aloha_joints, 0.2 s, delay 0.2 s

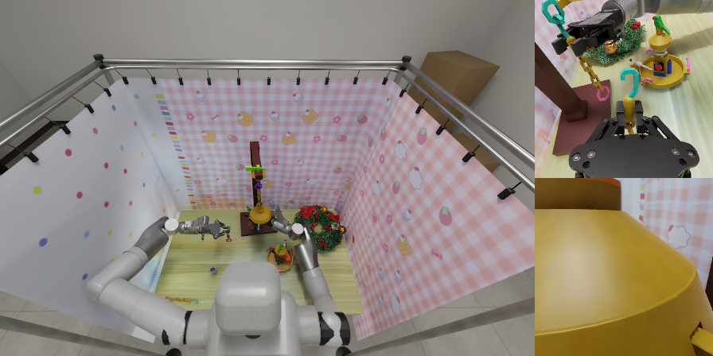R joints 25 11 -20 -85 27 8 49, 508 57 261, 33 93 18, 94 -34 0, 29. L joints -98 67 119 -89 -71 -25 -57, 428 163 228, 13 -95 -28, -97 -6 -23, 11. Camera -113 -31 1173, 69 0 -72, 0 -100 1
[-1.714, 1.166, 2.076, -1.553, -1.233, -0.435, -1.002, 0.16, 0.439, 0.196, -0.356, -1.480, 0.467, 0.143, 0.848, 0.42]

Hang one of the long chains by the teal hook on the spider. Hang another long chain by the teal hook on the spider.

[-1.677, 1.160, 2.081, -1.637, -1.262, -0.425, -0.836, 0.01, 0.399, 0.238, -0.323, -1.517, 0.489, 0.143, 0.878, 0.44]
